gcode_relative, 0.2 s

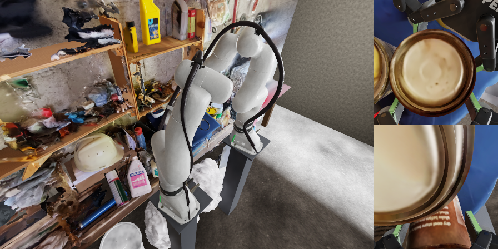R 325 -141 69, 3 35 -94, -96 -26 -12, 86. L 288 -88 71, 43 -28 -86, -64 -77 -7, 86. Camera -425 614 976, 54 -52 -66, -69 -72 0

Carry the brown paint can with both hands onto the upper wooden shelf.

T1 G91 G1 X-0.4 Y0.3 Z0.1 A0.0 B0.1 C0.0 S85.6
T2 G91 G1 X0.2 Y-0.5 Z0.2
